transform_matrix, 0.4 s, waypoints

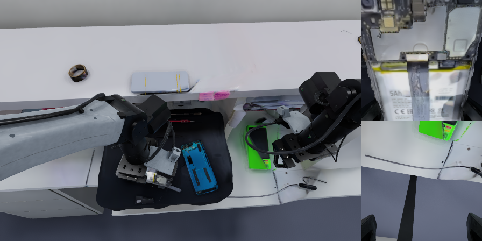R 237 -315 102, -1 0 -100, 21 -98 0, 82. L 255 78 42, -2 -2 -100, -96 26 2, 69. Camera 55 -1 570, 56 -6 -83, -6 -100 3
right matrix: 0.979 0.205 -0.011 0.237 0.205 -0.979 0.000 -0.315 -0.010 -0.002 -1.000 0.102; gripper: 0.082
left matrix: -0.264 -0.964 -0.025 0.255 -0.964 0.265 -0.016 0.078 0.022 0.020 -1.000 0.042; gripper: 0.069

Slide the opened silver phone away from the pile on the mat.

right matrix: 0.979 0.206 -0.009 0.237 0.206 -0.979 0.000 -0.314 -0.009 -0.001 -1.000 0.102; gripper: 0.081
left matrix: -0.265 -0.964 -0.008 0.259 -0.964 0.265 -0.035 0.075 0.036 -0.001 -0.999 0.052; gripper: 0.065
